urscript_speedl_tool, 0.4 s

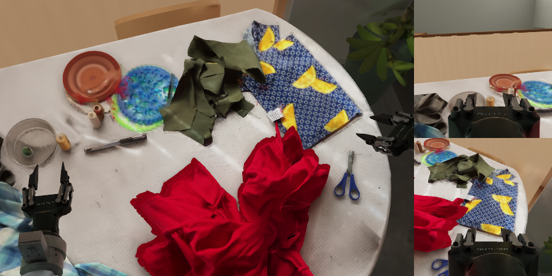R 350 1115 483, -51 70 50, 65 -8 76, 49. L -328 1094 381, -12 31 94, 99 2 12, 52. Camera 1236, 0 93 38, 100 0 0

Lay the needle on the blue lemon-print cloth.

speedl(in_tool([-0.048, -0.009, 0.021, 0.25, -0.51, -0.43]), a=5) # right
rq_move(192) # right
speedl(in_tool([-0.010, 0.003, 0.056, -0.28, -0.40, 0.20]), a=5) # left
rq_move(147) # left
